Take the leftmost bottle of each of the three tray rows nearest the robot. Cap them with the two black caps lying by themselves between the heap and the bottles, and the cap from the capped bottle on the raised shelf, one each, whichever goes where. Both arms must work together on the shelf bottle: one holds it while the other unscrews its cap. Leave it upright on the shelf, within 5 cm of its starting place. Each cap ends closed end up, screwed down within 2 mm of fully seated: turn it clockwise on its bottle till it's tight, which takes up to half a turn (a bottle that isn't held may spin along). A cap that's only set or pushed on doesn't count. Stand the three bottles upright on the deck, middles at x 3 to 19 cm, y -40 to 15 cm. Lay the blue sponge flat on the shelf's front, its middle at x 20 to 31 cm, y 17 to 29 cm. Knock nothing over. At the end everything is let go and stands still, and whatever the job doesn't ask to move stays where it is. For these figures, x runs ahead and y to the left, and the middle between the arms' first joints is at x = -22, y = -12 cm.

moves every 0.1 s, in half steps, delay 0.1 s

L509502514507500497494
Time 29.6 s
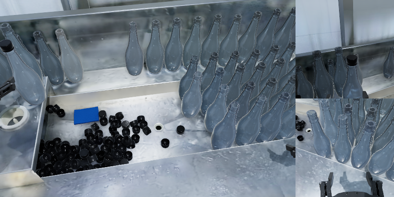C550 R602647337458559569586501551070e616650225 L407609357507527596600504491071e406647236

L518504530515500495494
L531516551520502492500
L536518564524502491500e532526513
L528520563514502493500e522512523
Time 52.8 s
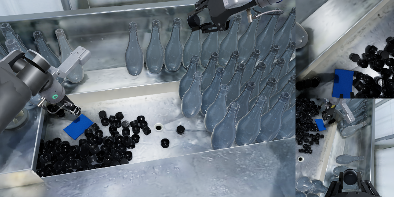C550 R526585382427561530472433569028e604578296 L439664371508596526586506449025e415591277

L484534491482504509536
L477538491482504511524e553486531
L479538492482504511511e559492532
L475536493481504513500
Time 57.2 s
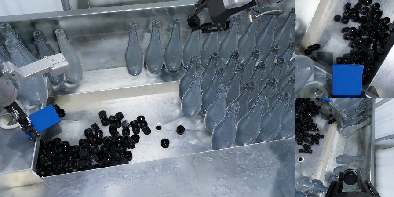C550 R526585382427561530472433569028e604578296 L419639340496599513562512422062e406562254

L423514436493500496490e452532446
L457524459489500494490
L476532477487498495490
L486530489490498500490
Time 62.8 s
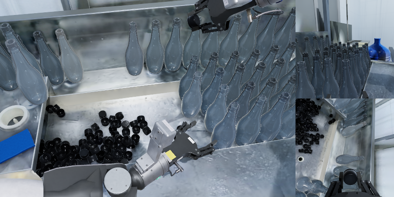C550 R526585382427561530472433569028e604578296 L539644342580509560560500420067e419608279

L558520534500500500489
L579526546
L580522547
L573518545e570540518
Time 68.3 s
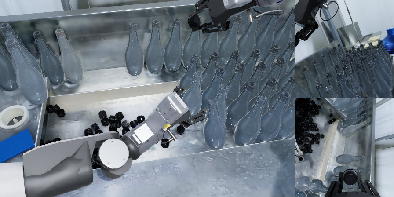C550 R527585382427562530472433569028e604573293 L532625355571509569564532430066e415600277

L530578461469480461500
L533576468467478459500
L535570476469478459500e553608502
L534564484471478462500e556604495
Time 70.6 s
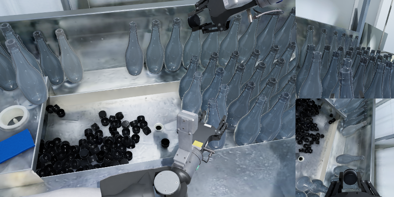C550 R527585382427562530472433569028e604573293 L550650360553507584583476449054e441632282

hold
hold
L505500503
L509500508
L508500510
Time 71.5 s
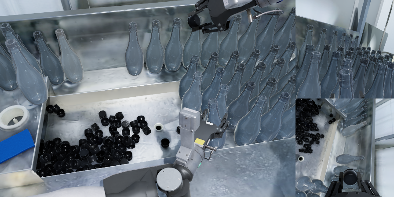C550 R527585382427562530472433569028e604573293 L551650362553507584583476449054e443632282

hold
hold
L500500500500500500460
L500500500500500500460
L500500500500500500460
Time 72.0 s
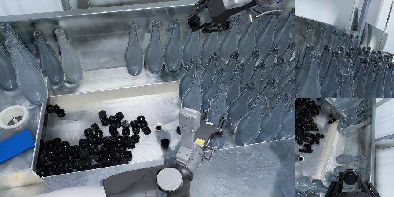C550 R527585382427562530472433569028e604573293 L552650362553507584583476449039e443632282

L500500500500500500465
L500500500500500500465
L500500500500500500465
L500492500
L500482500
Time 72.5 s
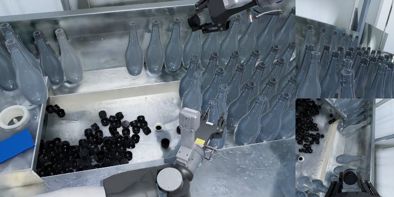C550 R527585382427562530472433569028e604573293 L552650362553507584583476449037e442632282

L496458499
L492436500
L472408498507500497490
Re497484493 L452400495507500497490e446476493
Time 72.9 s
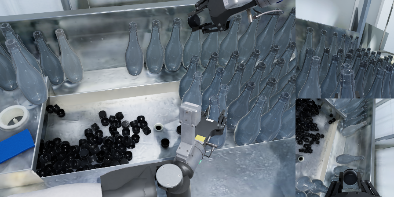C550 R527585382427562530472433569028e604573293 L550644361553509584583476450037e439629283

Re498482491 L428406492511500506490e425470485
R504500503 L414414489515500515490
L410428490526500532490
L414438489533502541490
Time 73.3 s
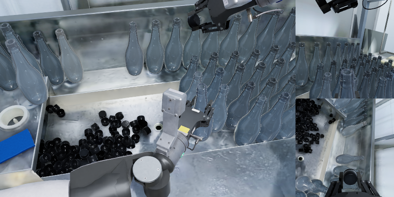C550 R526584382427562530471433568028e604571293 L536630359553508584584488448037e426622280

L418454500534502545490
L418462510535502548490e436452465
R498502498 L420470531537502548490e448458465
R495506495502502502490e509488485 L422478546535502548490
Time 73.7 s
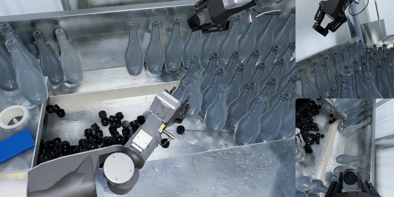C550 R526585382427562530471433569028e604571292 L520623360553507584580529447037e412611274

R482524480505506507490e536500471 L422480556535500548490
R474540466506508509490 L421478560537500548490
R458562445509510518490 L423480560537500550490
R448576435512512523490 L420480562535500548490
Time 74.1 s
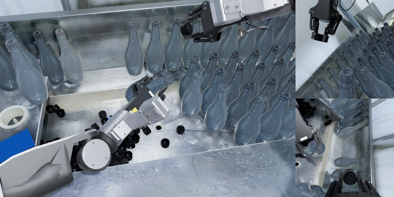C550 R521590378425554537481428566028e611573287 L506622370554506584560567457037e406603270

R443586429510512522490 L421478560535500548490e488476487
R441586437510512522490 L421478560537500548490e492482490
R444576462510512522490e519554496 L428480555534500543490
R446570485508512522490e501548516 L433482552531500541490
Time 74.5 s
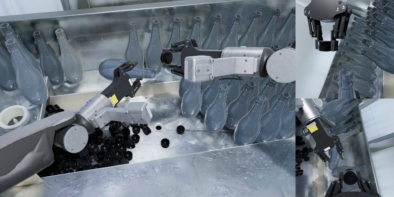C550 R509603368421535551501419559028e621583281 L492621381554504584531592476037e404598268

R452556507508512522490 L452482537521500527490
R456550516506510520490 L471482525515498517490
R471536515504508513490 L492484509509500508490
R480530506501504506490 L499482504
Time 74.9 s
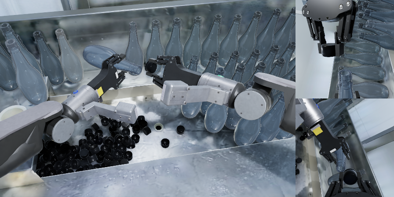C550 R501611370422518560519416551028e619589285 L483621387553504585513598487037e404595268

R491514504 L500482502
R498510502 L500484502
R502504500 L500484502
R502504500 L500484502
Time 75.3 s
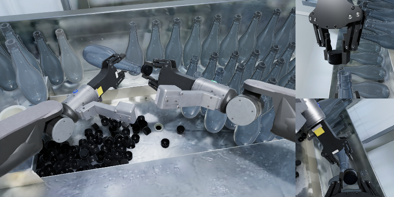C550 R499613371422516561522416550028e618590287 L483620387553504585513598488036e405595268

R502504500 L500486502
R500504500 L500490502
L500494500
L500496500
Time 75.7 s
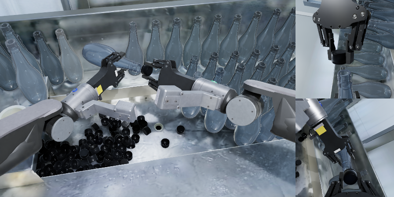C550 R499613371422517561522417551028e618590287 L483619388553503585513599489036e405594268

hold
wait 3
R495504505496500497504
R488508510495500493500
R480504517497500493500
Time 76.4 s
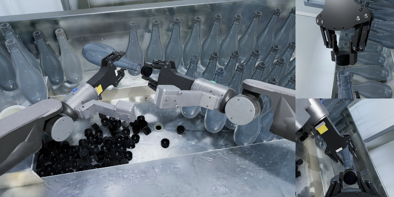C550 R498615372423519560520417552028e617590288 L483619388553503585513599489036e405594268

R476502518499500496500
R476502518
R476504516
R481504513
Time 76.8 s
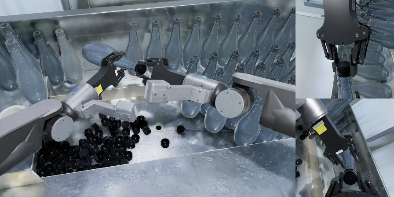C550 R494615375424522561518417553028e613589292 L483619388553503585513599489036e404594268

R486504507
R493502505469508522500
R496502501440518547500 L507500497
R498502502434520554500e506552501 L509500498
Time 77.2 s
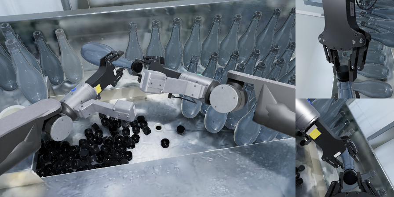C550 R492616377424522560530430564028e611591294 L482619388552503585513599489036e404594268

R500504500434520554500e506556501 L509500498
R500504500432520556500 L509500496
R500504500432520554500 L507500497
R500504500432520554500 L507500497
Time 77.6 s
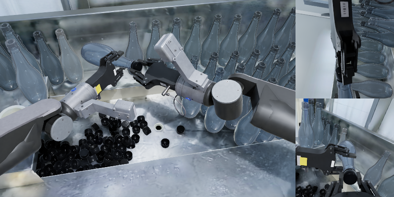C550 R492616377424522561560487579028e611599294 L482619388552503585513599489036e404594268

R500504502432520554500 L507500497
R500504502435520552500e496550499 L507500497
R500506502435520552500e494554499 L507500497
R500506502432520556500 L505500497
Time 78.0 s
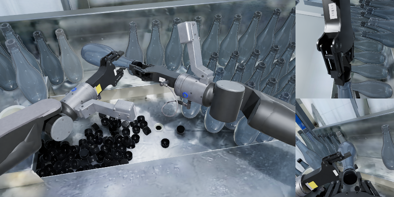C550 R492616377424522561563550560028e611606294 L482619388552503585513599489036e404594268

R500506502432520554500
R500506502462512529500
R500504502491502506500e496522499
R500504502e496516499
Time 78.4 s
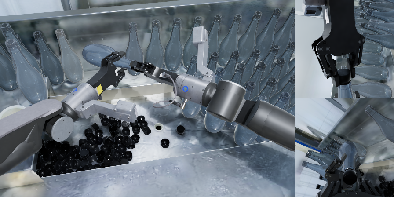C550 R491616377424522561548582530028e610612294 L483619387553503585513599489036e405594268

R502504502
R502504500
R502504500
R500504500
R500504500
R502504500
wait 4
R500502500500502500517
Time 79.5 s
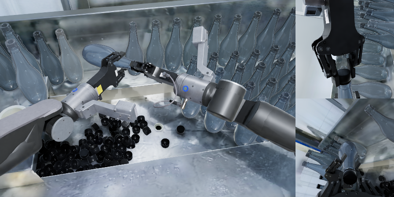C550 R491616377424522561548583530028e609614294 L483619387553503585513599489036e405594268

R500502500500502500517
R500500500500500500512
R498492500 L495500503
R498492500 L495504503
